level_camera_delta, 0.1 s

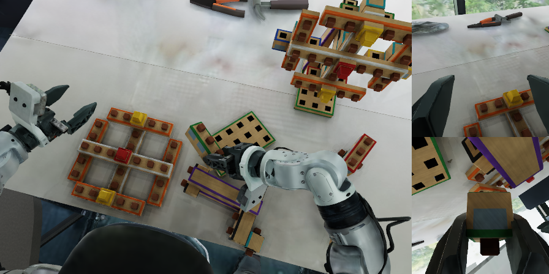R 16 573 194, -67 65 36, -72 -46 -51, 31. L -245 507 290, 53 25 81, 83 0 -55, 67. Camera 687, 0 92 38, 100 0 0

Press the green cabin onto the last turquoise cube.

R500500500500500500469 L494506490493497503499
